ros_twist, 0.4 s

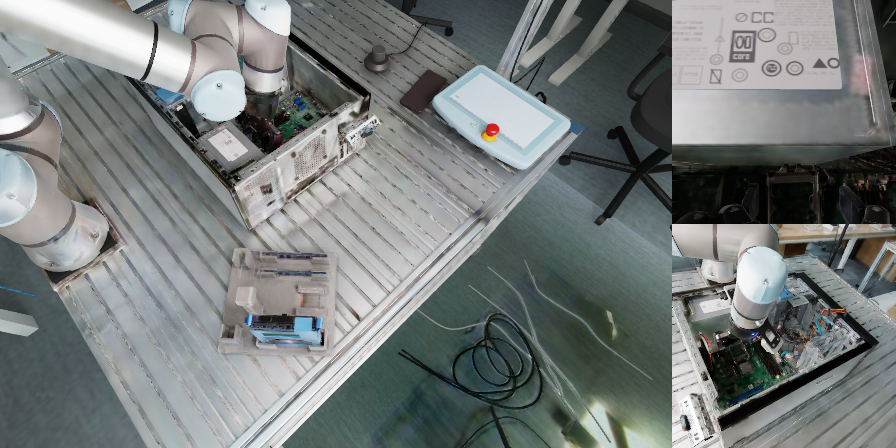R 418 -100 57, -31 0 -95, 0 100 0, 68. Camera 195 -617 728, 31 33 -89, 74 -67 0

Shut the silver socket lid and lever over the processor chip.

twist: {linear: {x: -0.005, y: -0.001, z: -0.017}, angular: {x: 0.00, y: -0.01, z: 0.00}}
gripper: {position: 0.068}
